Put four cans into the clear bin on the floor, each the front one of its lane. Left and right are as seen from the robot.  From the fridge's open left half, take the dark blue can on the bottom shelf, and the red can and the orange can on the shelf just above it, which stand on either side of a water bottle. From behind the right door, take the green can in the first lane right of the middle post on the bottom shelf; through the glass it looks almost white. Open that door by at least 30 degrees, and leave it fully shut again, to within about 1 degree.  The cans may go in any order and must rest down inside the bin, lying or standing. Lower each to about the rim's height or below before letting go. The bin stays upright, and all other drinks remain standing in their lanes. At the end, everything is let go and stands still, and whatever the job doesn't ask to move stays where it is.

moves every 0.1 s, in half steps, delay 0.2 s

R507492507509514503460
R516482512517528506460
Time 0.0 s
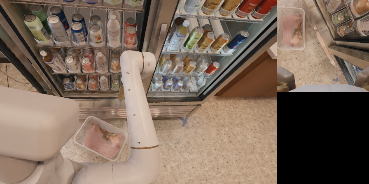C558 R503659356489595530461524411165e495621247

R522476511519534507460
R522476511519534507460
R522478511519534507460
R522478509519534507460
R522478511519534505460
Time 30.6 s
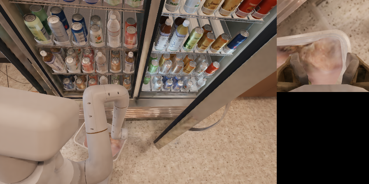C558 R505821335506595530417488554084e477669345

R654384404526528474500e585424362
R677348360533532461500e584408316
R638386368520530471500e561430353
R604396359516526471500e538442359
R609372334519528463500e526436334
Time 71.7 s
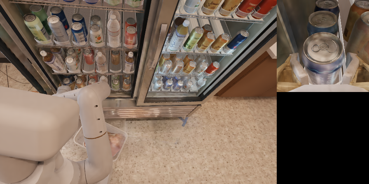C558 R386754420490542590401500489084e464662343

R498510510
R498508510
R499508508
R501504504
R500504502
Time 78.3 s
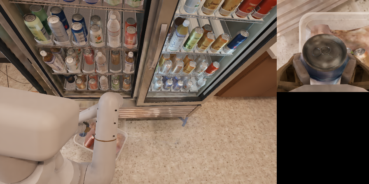C558 R424809343513595528409500541073e485682344

R497502496
R497502496
R497502496
R497502496
R497502496
R497502496
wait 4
R494528501494502503490e499522510
R482594505485502508490e495574533
R482672505477502511490e490632554
R501720496473502510490e486666555
R524718484477500506490e486658541
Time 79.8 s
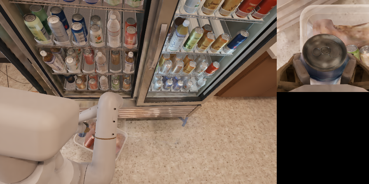C558 R420826344507598520409498541073e484693348

R532654483486500500490e489610522
R520568487494500499490e495550507
R510516497
R510504497
R510504497
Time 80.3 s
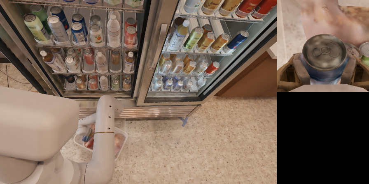C558 R423857342504599509409500541073e482717355

R510504497
R510504497
R510504497
R508504497
R508502497
R506502499
R506502499
R506502499
R506502497
R504500497
R504500499
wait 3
R502500500500500498514
R502498500500500498512
R500454500500500500510
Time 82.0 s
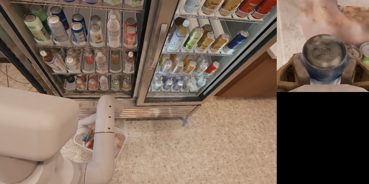C558 R424857342505599509409500541074e482715354

R490408501
R490384512
R489382510
R489428510
R489472510
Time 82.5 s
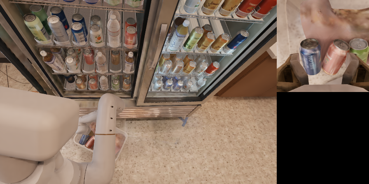C558 R425841341506600508409502542083e485704352

R490496501
R490496503
R490496503
R490496503
R490496503
R490496503
R492496503
R494498503
R496498503
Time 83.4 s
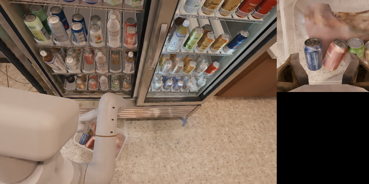C558 R424835342505599509409501541083e486697350

hold
hold
hold
hold
hold
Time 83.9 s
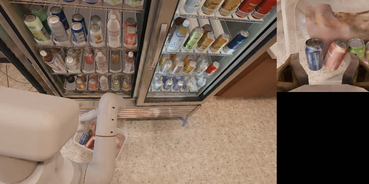C558 R424835342505599509409501541083e486697350

hold
hold
hold
hold
hold
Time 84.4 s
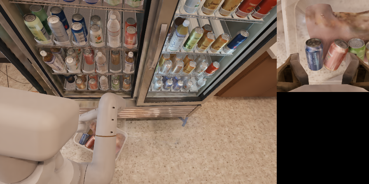C558 R424835342505599509409501541083e486697350

hold
hold
hold
hold
hold
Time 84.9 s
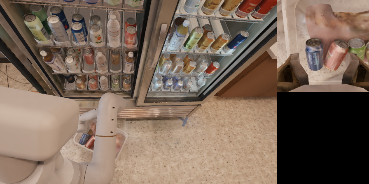C558 R424835342505599509409500541083e486697350

done
